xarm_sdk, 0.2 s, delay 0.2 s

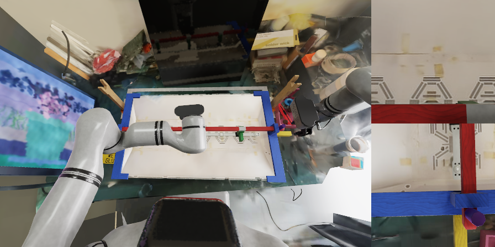R 355 -416 129, -1 -6 -100, 100 0 -1, 40. L 319 -4 72, 18 -1 -98, -1 -100 0, 12. Camera 146 -4 750, 35 6 -94, 2 -100 -6
right.set_servo_cartesian([355.4, -416.5, 128.8, -179.7, 3.7, 89.9])
right.set_gripper_position(522)
left.set_servo_cartesian([319.0, -4.2, 72.0, 179.7, -10.4, -0.4])
left.set_gripper_position(153)

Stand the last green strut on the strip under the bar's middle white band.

right.set_servo_cartesian([355.3, -416.5, 128.7, -179.7, 3.7, 89.9])
right.set_gripper_position(528)
left.set_servo_cartesian([323.4, -3.2, 85.8, 179.6, -5.8, 0.1])
left.set_gripper_position(0)
